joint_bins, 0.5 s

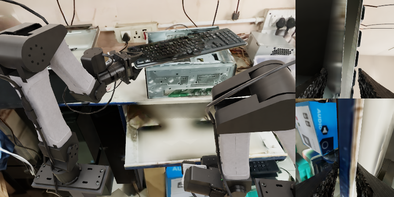R joints 89 124 23 23 50 -15, 136 -99 -96, 78 11 -62, 61 10 78, 28. L joints -11 97 26 68 31 -89, 382 146 156, 74 -67 -4, 5 -1 100, 47. Camera -250 2 549, 73 15 -67, 13 -99 -8

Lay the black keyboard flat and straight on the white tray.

128 127 128 127 128 128 0 128 129 129 128 128 128 107
